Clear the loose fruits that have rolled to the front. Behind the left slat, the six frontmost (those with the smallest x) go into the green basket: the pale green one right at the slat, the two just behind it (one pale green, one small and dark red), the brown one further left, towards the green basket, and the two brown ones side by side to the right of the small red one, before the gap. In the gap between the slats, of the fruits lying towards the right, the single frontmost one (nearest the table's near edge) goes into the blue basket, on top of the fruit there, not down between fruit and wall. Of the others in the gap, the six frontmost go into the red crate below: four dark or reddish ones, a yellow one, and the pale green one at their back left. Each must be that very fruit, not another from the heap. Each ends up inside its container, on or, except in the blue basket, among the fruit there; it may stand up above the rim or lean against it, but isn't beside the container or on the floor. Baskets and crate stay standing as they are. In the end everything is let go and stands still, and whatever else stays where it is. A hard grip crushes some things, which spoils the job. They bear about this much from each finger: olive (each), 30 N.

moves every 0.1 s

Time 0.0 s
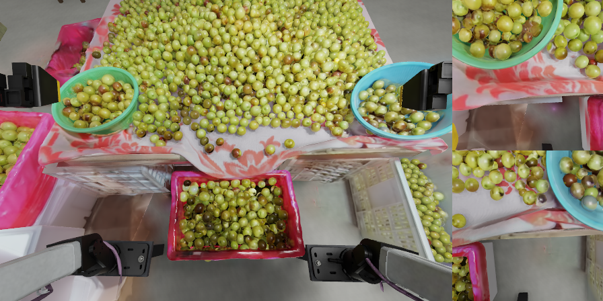C565 R587569306500590544600502496095 L408565310500588548600500501094

R494507501500499500490 L505507502499499500490
R487513502499498500490 L511514504499497500490
R470531504497494499483 L525532510496491499484
R457541506498491498488 L537544514494485499489
R447552508497487496484 L544553519492476500484
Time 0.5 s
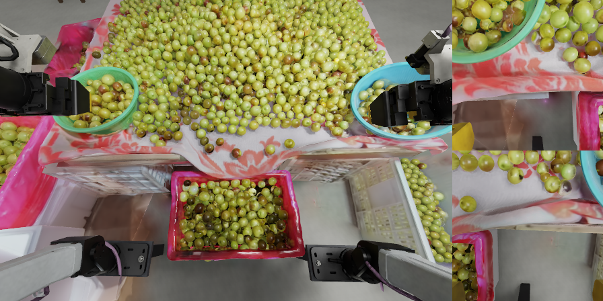C565 R575582306496593536600502508072 L419578312500592539600499504073

R446555511497486496489 L545559523491468500489
R445556516498485495484 L543564527489462501483
R445558518497484495489 L543567526488458501489
R443561520496484496483 L543565525489458501484
R442562520496484496488 L545563523489458501489
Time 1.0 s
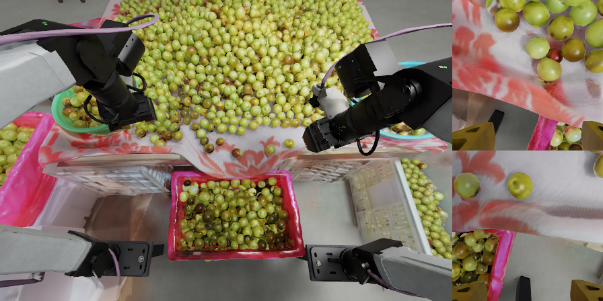C565 R551608307494597522594498535046 L440607320487598515592506539047

R443559519498486497494 L545556524493463500494
R444556518499488498500 L545552524495468500500
R457542516500493499500 L533539516497476500500
R469529515502497500500 L525527511498483500500
R484512512503500501500 L512510504499489500500
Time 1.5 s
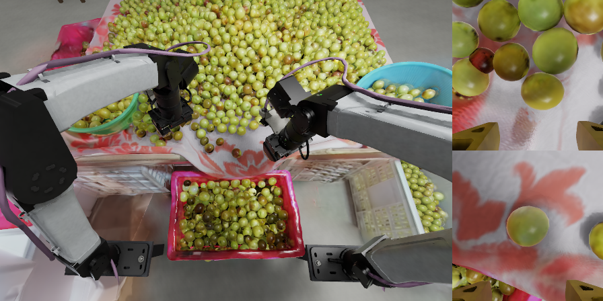C565 R533628311494599516587498549043 L455627329484599504577510563044

R492502509503502501500 L505501501499493500500
R496499506 L501498498499496501500
R498499504 L500499497498498501500
R498500503 L500499496498498502500
R498500503 L500499496497499502500
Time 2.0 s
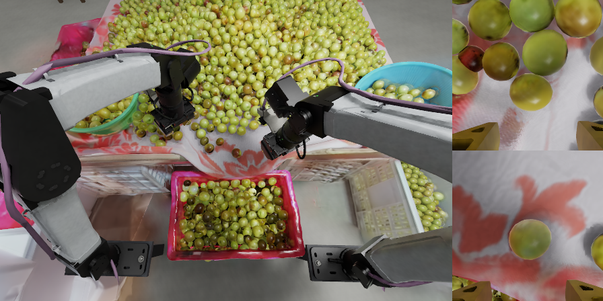C565 R532628312493598518588497548043 L456627330485599505574508567044

R498499503 L499500495497499502500
R498499502 L498501495497500502500
R499498502 L497501495497500502500
L498501497
hold
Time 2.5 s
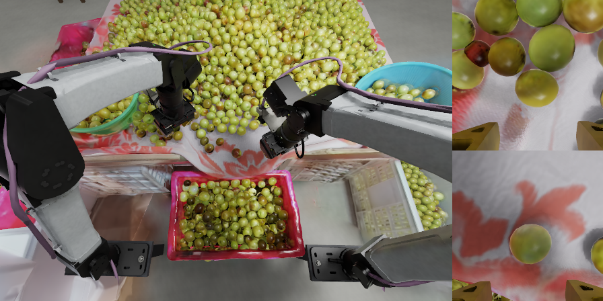C565 R531628313493598518588497548043 L456627329483599502573511567044

hold
hold
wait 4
R500507503 L498507502
R499513506 L496513504
R498525509 L494526504
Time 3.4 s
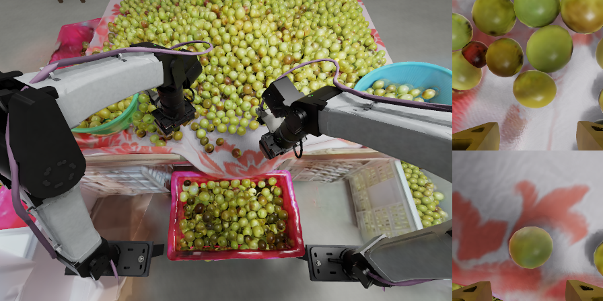C565 R531631313494598517588497548043 L456628329483599502573511567044

R497532512 L491538503
R497531510 L491538501
R499527506 L492532504
R500517503 L494518506
R501509502 L495509506
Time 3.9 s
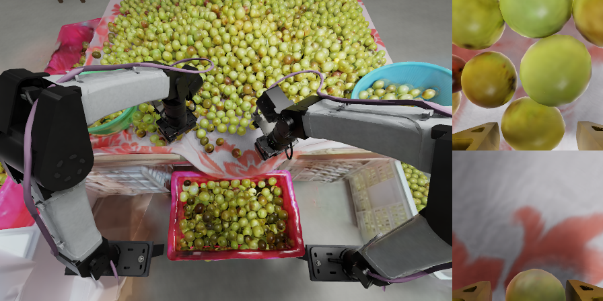C565 R529639316494598518588497548043 L455638329483599501573512567044

R502505500501499501495 L495505504502501500495
R503505498500499500495 L494505501501501500495
R504505496500499500494 L494505500500501500494
R504505496499499500494 L493504500500501500494
R504503496499499500494 L494501500500500500494
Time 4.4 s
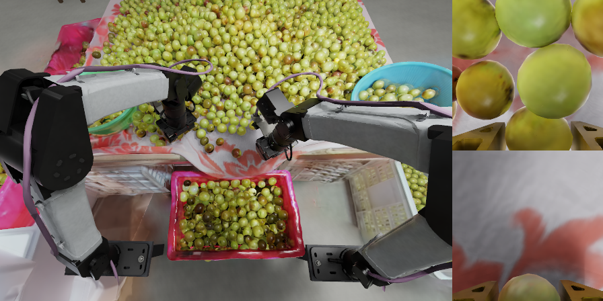C565 R530641316494598518588497548034 L454640330483599502574511567035

R502500500500499500494 L497500501500500500494
R502491499500500500494 L500491500500500500494
R503484497500500500495 L502483499500500500495
R503466495500501500495 L504465499500500500495
R503449494500501500507 L506448500501500500507
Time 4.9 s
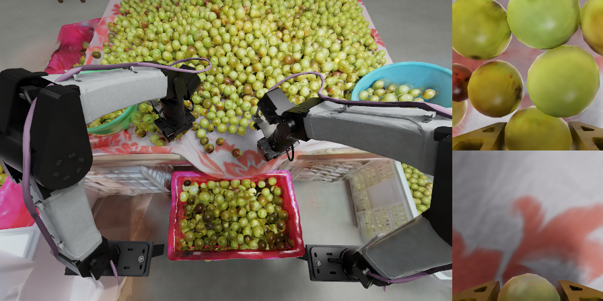C565 R531638315495599516587497549033 L454637330483598501574513566033

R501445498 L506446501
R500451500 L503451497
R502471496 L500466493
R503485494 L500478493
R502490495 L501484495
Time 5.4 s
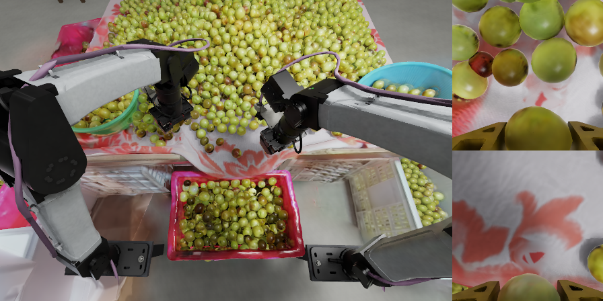C565 R531627315494598517587497549033 L454627330482598501574513566033

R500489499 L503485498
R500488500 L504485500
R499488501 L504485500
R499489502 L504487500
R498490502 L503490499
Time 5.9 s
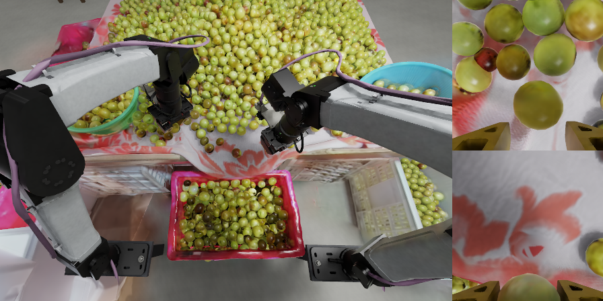C565 R531625314494598517587497549033 L455624330483598501574512566031

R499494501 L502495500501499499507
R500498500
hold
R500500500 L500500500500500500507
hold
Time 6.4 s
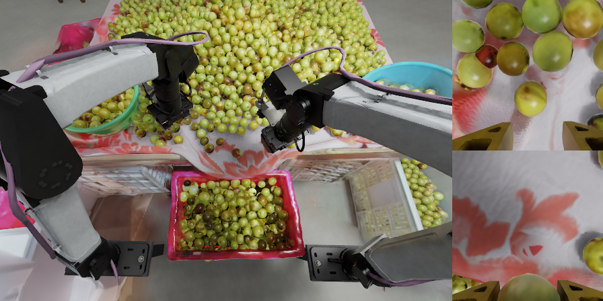C565 R531624315494598518588497548033 L455623330483599502574511567028

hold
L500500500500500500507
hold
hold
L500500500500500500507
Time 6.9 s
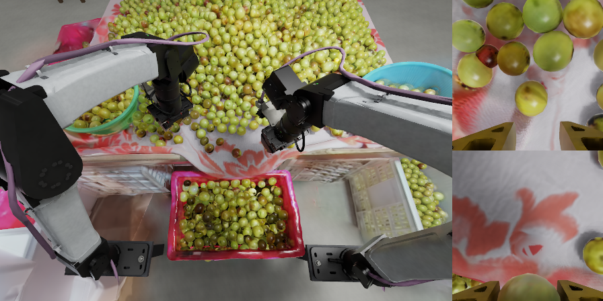C565 R531624315494598518588497548033 L455623330483599502574511567024

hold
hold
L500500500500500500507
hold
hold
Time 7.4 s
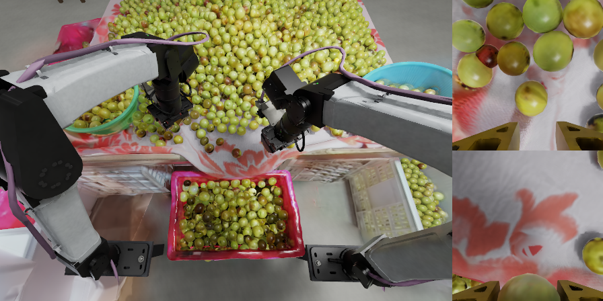C565 R531624315494598518588497548033 L455623330483599502574511567020

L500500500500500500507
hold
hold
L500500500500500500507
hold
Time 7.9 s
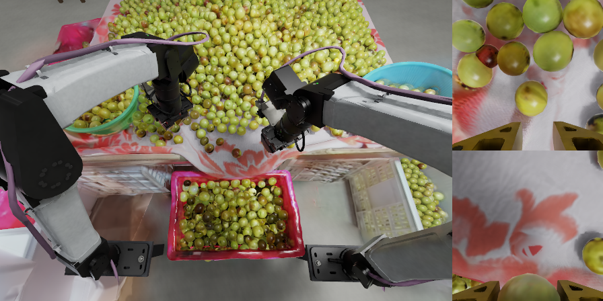C565 R531624315494598518588497548033 L455623330483599502574511567017

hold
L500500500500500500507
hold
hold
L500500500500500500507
